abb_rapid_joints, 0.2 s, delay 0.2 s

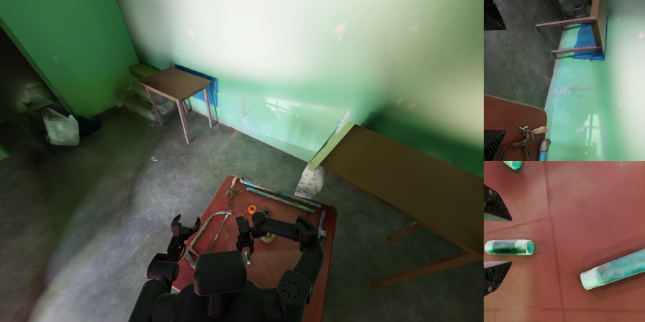R joints -67 -40 93 -99 -161 39 -79, 290 -118 50, -26 -5 -97, 19 -98 0, 48. L joints 20 13 2 -137 13 37 -2, 478 217 195, 95 -16 -27, -16 -99 1, 108. Camera -46 -55 1262, 66 -4 -75, -4 -100 2
T_ROB_R: MoveAbsJ [-67.4,-39.9,93.2,-98.9,-161.4,38.8,-79.4], vmax, fine, tool0;
T_ROB_R: g_MoveTo 48.5;
T_ROB_L: MoveAbsJ [20.3,12.8,1.8,-136.7,12.9,37.3,-1.6], vmax, fine, tool0;
T_ROB_L: g_MoveTo 108.0;

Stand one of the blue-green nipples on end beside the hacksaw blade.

T_ROB_R: MoveAbsJ [-67.1,-40.5,93.5,-100.2,-160.9,38.0,-79.2], vmax, fine, tool0;
T_ROB_R: g_MoveTo 47.3;
